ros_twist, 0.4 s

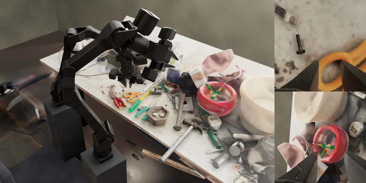R 267 -314 402, 78 -28 -56, -62 -17 -77, 24. L 333 74 49, 13 12 -98, 61 -79 -1, 20. Camera -316 -891 872, 48 65 -59, 81 -59 0

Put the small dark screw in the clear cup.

right_twist: {linear: {x: 0.000, y: 0.000, z: 0.000}, angular: {x: 0.00, y: 0.00, z: 0.00}}
right_gripper: {position: 0.025}
left_twist: {linear: {x: -0.027, y: 0.063, z: -0.012}, angular: {x: 0.02, y: -0.04, z: 0.42}}
left_gripper: {position: 0.021}
